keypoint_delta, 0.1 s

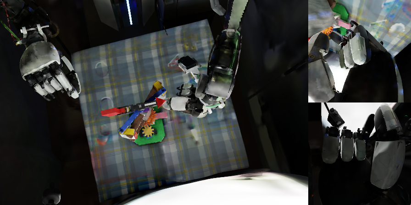R -193 814 190, 89 31 -33, -4 78 63, 4, tips 40 88 68, 40 58 73, 22 77 8, 37 76 -6, 51 75 -20. L 37 977 189, -79 43 -44, 43 90 10, 4, tips 44 -83 64, 42 -51 66, 27 -70 9, 41 -69 -5, 55 -66 -17. Camera 1104, 0 98 20, 100 0 0

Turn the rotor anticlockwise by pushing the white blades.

R500500500500504502500497497t500501500i500500500 L499498500499495499502503500t500500500i500500500
